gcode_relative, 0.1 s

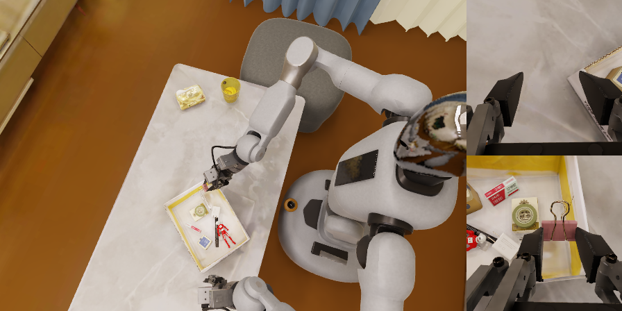R 531 101 159, 45 43 -78, 69 -72 1, 31. L 410 462 223, 47 18 -87, 34 -94 -1, 58. Camera 361 324 1360, 8 -30 -95, -96 -29 1

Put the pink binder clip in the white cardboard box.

T1 G91 G1 X3.0 Y11.9 Z-5.9 A-0.3 B0.1 C0.4 S0.0
T2 G91 G1 X0.0 Y0.0 Z0.0 A0.0 B0.0 C0.0 S58.0
